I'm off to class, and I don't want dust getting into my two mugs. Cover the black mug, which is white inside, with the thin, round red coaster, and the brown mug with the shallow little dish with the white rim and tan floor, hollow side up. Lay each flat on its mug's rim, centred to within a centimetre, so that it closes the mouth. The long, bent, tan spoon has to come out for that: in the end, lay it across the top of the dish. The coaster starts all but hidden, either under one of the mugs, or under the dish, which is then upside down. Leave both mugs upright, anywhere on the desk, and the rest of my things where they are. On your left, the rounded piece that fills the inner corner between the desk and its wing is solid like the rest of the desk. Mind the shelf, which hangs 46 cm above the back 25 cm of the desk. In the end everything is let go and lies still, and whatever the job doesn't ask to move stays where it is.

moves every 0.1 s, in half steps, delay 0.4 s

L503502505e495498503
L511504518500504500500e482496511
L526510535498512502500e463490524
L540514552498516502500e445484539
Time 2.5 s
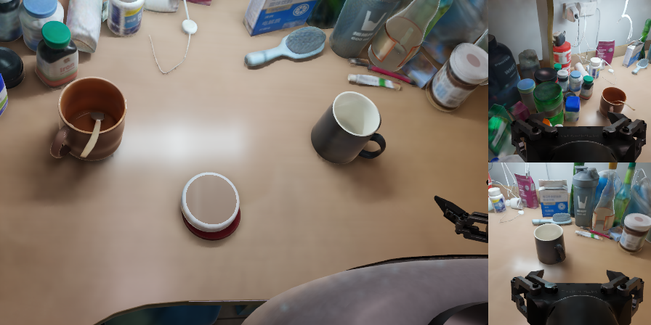C560 R627670341469557577593501537102e637630195 L431632319523558578596499472102e449600179

L552520564498518502500e434480552
L567528572496522501500e424476566
L584536577493528503500e417472583
L598544578493530505500e414468599
L611552572493530505500e420466612
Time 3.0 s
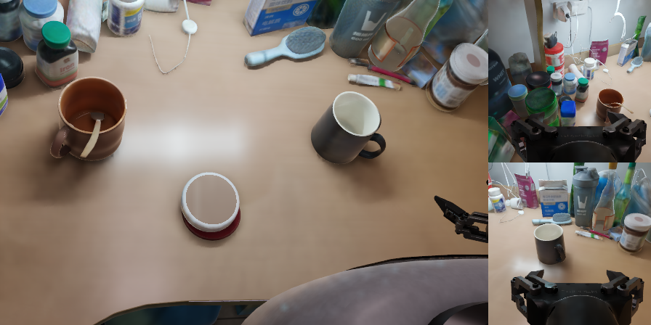C560 R627670341469557577593501537102e637630195 L440635331531559574592500461102e438596190

L625562564491532505500e425464627
L637568554489534504500e433462643
L639574540487532506500e447462653
L640582524486532508500e462464660
L643588508488534510500e478466663
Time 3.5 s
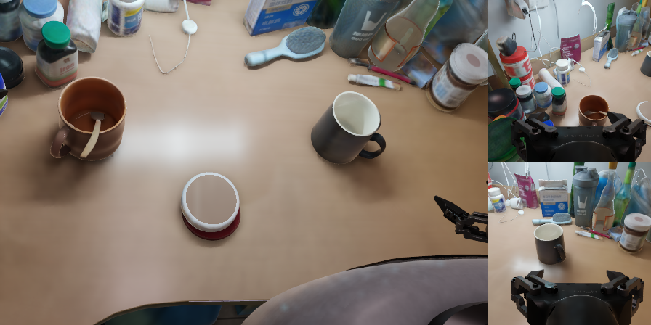C560 R627670341469557577593501537102e637630195 L468647350547565560578501438102e419588217

L637590491488532512500e496472664
L628588477488530512500e511472660
L613584467489530514500e527472651
L602584461491528515500e538478645
L589580454492526513500e547484630
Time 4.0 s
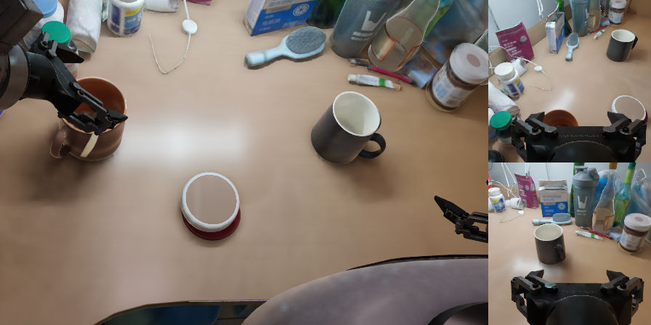C560 R627670341469557577593501537102e637630195 L504668354555575538557500418102e413580257

L574576450492524513500e551488614
L559566453494520513500e552490598
L546556457496518511500e551492582
L533544463498514510500e542494562
L521532473499510508500e533496544
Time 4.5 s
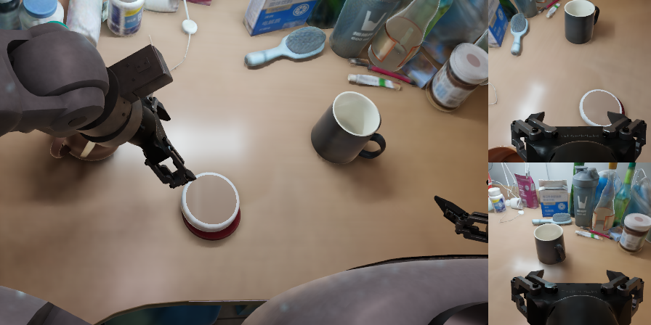C560 R627670341469557577593501537102e637630195 L526686345553582521538500408102e420575287

L514520480497506504500e520500526
L506508491e508500510
L500504498
hold
hold
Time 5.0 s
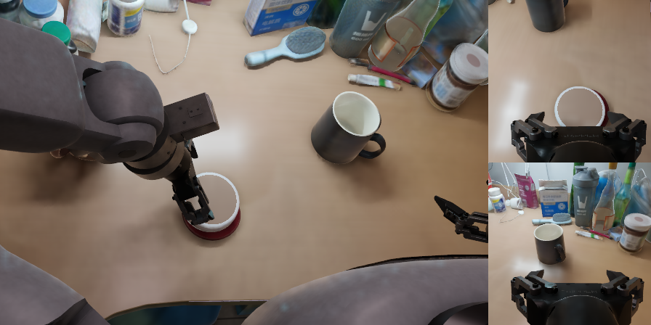C560 R627670341469557577593501537102e637630195 L535695337548586514528500404102e430574303

hold
L516524503
L534544506
L524546502
L507538505e529504531
L497522506502500500478e521492520
L495508503502500502478
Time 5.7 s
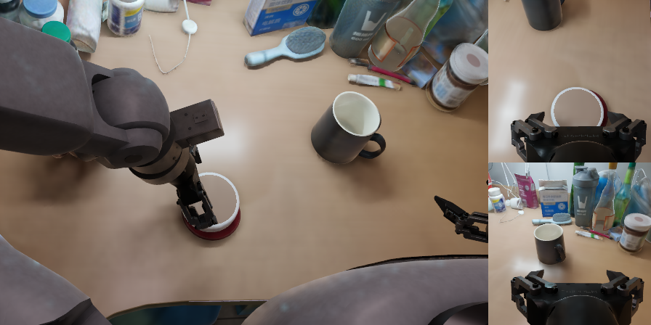C560 R627670341469557577593501537102e637630195 L538701337548587513528500404102e433576307

L497500504500500500484
L500500502500500500488
L500500502500500500488
L500500502500500500488
L500460502
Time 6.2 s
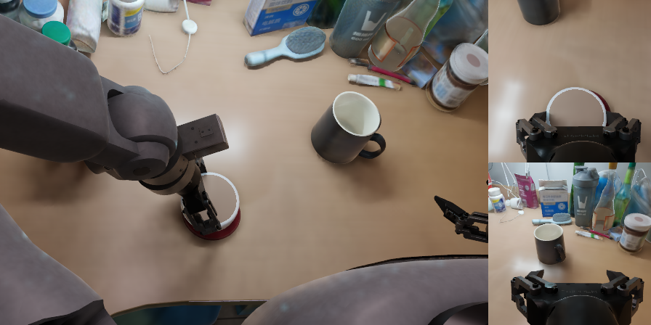C560 R627670341469557577593501537102e637630195 L539705337548586514528500404093e437577312

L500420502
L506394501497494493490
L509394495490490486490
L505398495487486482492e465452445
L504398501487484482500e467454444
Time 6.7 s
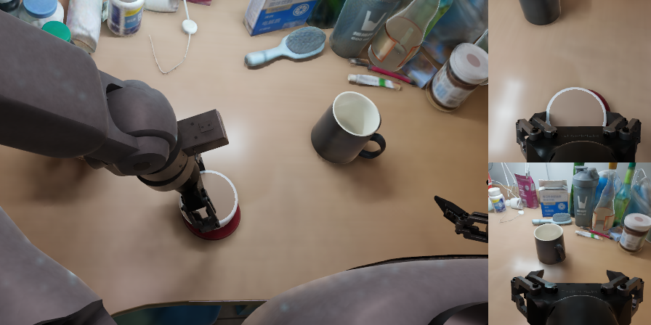C560 R627670341469557577593501537102e637630195 L538698338547587514528500404093e435573309

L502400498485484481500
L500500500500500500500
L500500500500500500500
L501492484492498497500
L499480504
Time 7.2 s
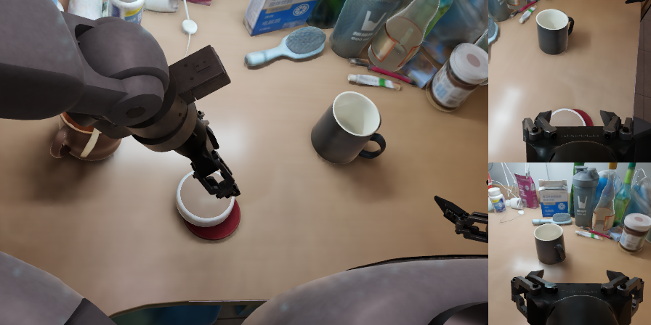C560 R627670341469557577593501537102e637630195 L539673338558581511539484410081e428563298

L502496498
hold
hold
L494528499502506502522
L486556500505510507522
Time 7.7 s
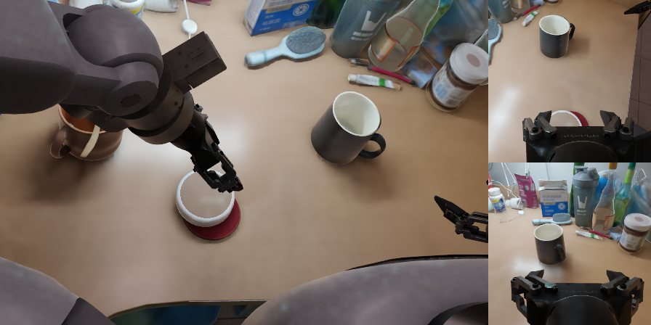C560 R627670341469557577593501537102e637630195 L538673338558581511540484410081e427563296

L480574497505510509516
L486552500503506507505
L488544500503506505500e516504523
L489542502503506505500e516504523
L486542498501504506500
L490532500501504504500
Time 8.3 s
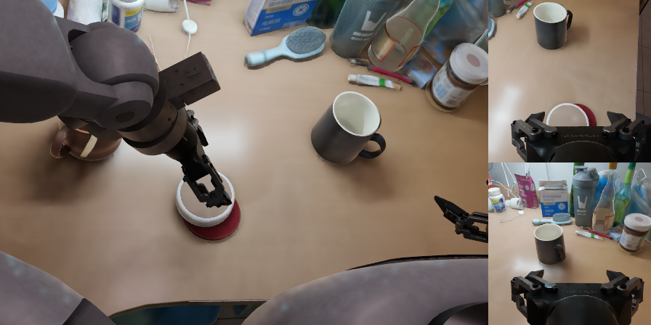C560 R627670341469557577593501537102e637630195 L536684338555583510533490406102e429565300

L494526501
L494522499502502502500
L494518499
L496516497500502502500
L496514497
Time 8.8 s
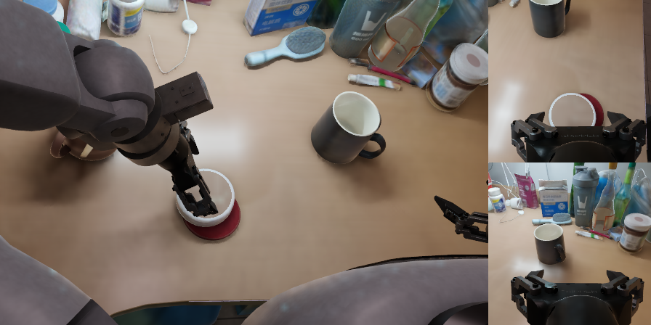C560 R627670341469557577593501537102e637630195 L534691338552585510530493405102e432566304

L498514498502502502500
L496514497
L498514498
L498510500
L498506500
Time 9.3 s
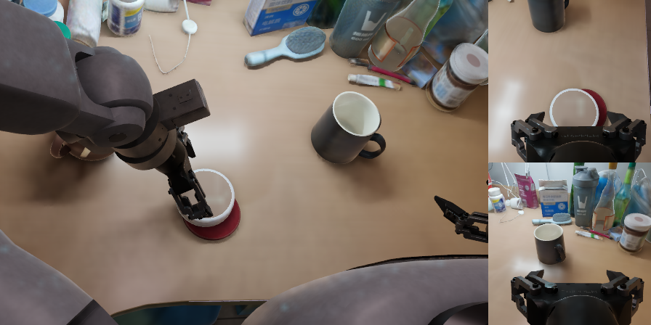C560 R627670341469557577593501537102e637630195 L533694338551585510529495404102e433567305

hold
hold
hold
L518520501
L536538504500502500500
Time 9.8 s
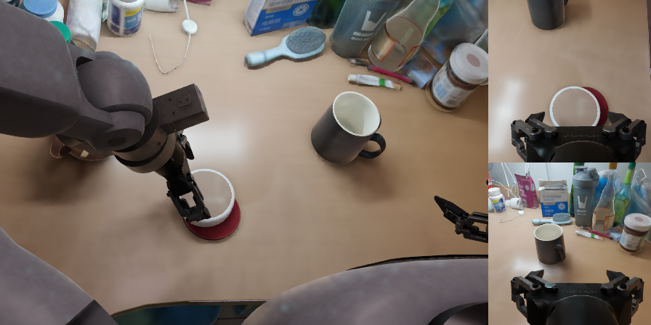C560 R627670341469557577593501537102e637630195 L533696338551585510528495404102e434569307

L528536503
L509526506
L501522504
L502522500
L502514500500500500479
L500504502500500500479
L500500500500500500484
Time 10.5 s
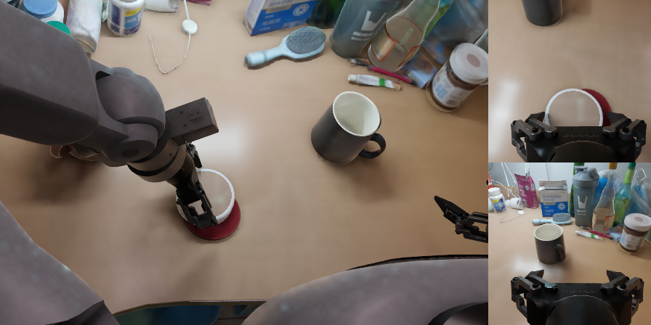C560 R627670341469557577593501537102e637630195 L537704338551586510528495404102e438573312

L500500498500500500488
L500500498500500498488
L500500498500500500488
L500460500e494470489
L500420500
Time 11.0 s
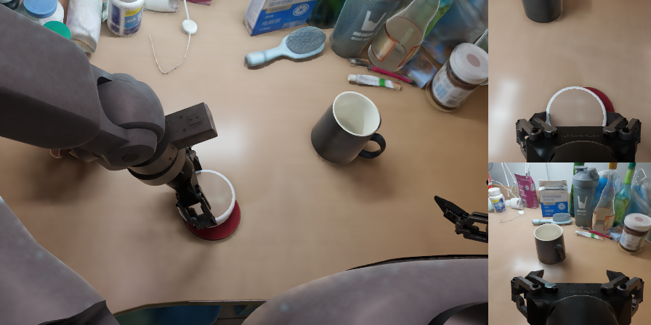C560 R627670341469557577593501537102e637630195 L537706339551586510528495404093e438574312

L506394503497494491490
L506394499490490486490
L506396501487486482490
L507394507487482480490
L503396505487482482490
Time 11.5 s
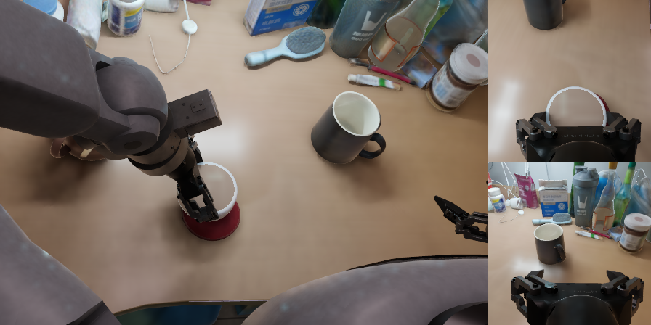C560 R627670341469557577593501537102e637630195 L537693338552585510529493405093e435568307

L506396503487482482490
L505436505494490489490
L504476503
L502496498
L502494500
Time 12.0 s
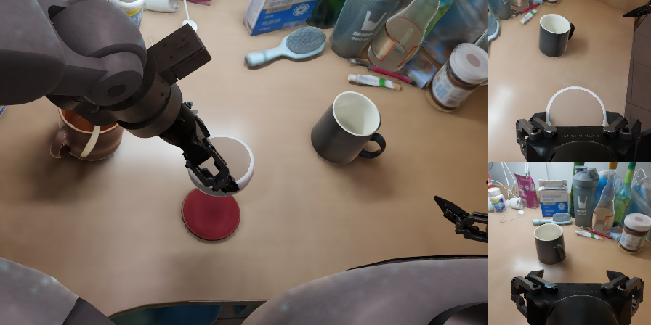C560 R627670341469557577593501537102e637630195 L537668338563577507541474413093e426561294

L502496500
L502496500
L502496500
L502496502
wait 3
L498500502e498500498
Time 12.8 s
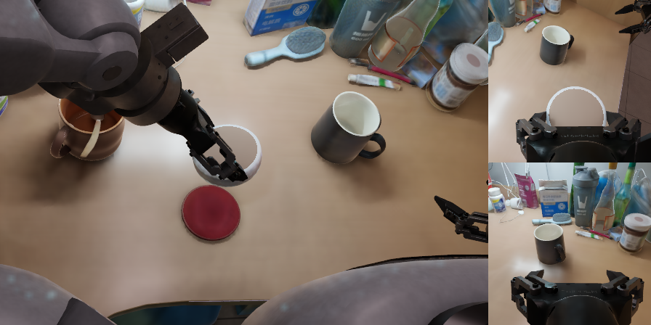C560 R627670341469557577593501537102e637630195 L537666338564576508542473413093e424560290

L489498504498496498490e495498491
L478498510498492498490e493494485
L467498517496486499490e492490476
L458496519496482499490e489488470
L449494524496480497490e486486461
L443494525495476495490e485486455
L436490528493472493490e483488448
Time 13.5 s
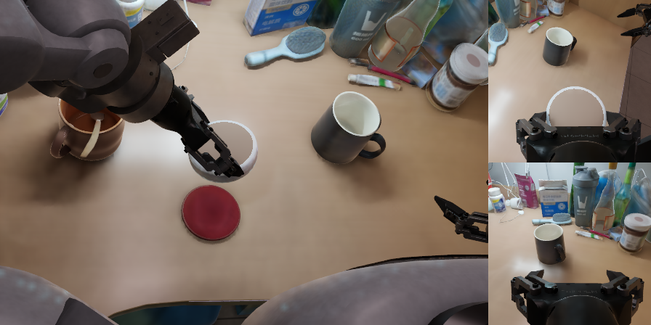C560 R627670341469557577593501537102e637630195 L533664340565575511547471416093e422559286

L434486527493468491490e482492442
L432482529494466489490e481496436
L432482529494464485490e481502434
L434480529493462481490e481510432
L439478526494462477490e483518432
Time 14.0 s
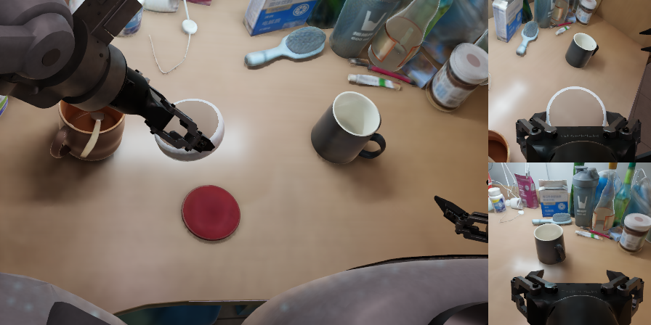C560 R627670341469557577593501537102e637630195 L519661347566572523563464431093e418557273

L444476529495462473490e483526432
L451478526493462468490e485536436
L459480527494462464490e488544441
L469480527494464462490e489552447
L479482527495468461490e491558456
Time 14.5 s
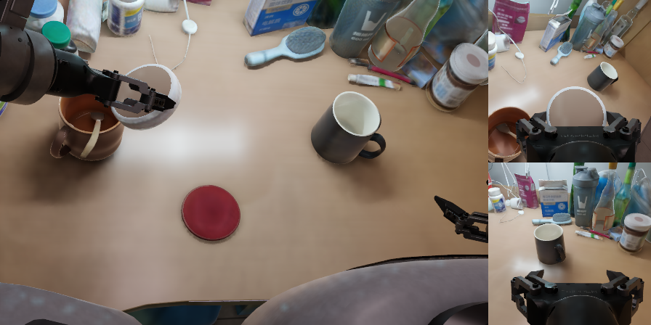C560 R627670341469557577593501537102e637630195 L504654354569559542572446457093e414562257

L491482527495470459490e494564466
L503488527493472456490e496570477
L518488527493478456490e498574489
L530490527493482456490e500574502
L540490529491484458490e503570517
